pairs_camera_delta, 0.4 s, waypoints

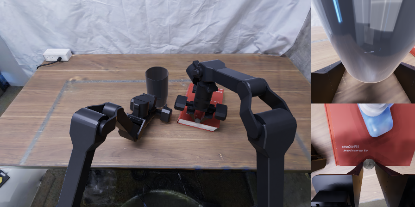R 166 63 744, 1 68 73, 95 22 -22, 19. L 6 -2 864, 39 -43 81, 91 29 -28, 78. Camera 638, -2 -69 -73

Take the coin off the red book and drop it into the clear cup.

R: position x=-16 y=-55 z=-60 rotation rx=+6.0 ry=-4.9 rz=-4.3 grip=-12 | L: position x=-1 y=+2 z=+1 rotation rx=-0.4 ry=-0.2 rz=+0.0 grip=-18
